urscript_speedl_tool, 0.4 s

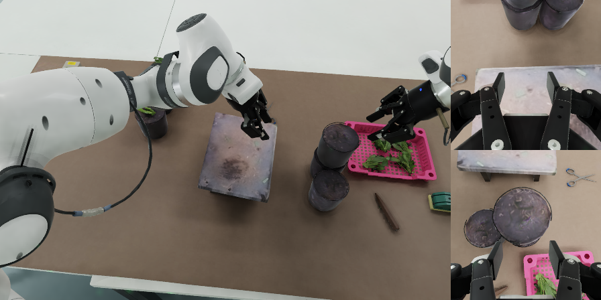R 354 631 475, -51 85 11, 20 -1 98, 56. L 102 683 514, 50 86 -12, -21 -2 -98, 56. Camera 864, -1 84 55, 100 1 0

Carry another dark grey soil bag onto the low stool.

speedl(in_tool([-0.020, 0.000, 0.023, 0.01, -0.02, 0.00]), a=5) # right
rq_move(92) # right
speedl(in_tool([0.019, 0.003, 0.012, -0.01, -0.01, -0.01]), a=5) # left
rq_move(93) # left
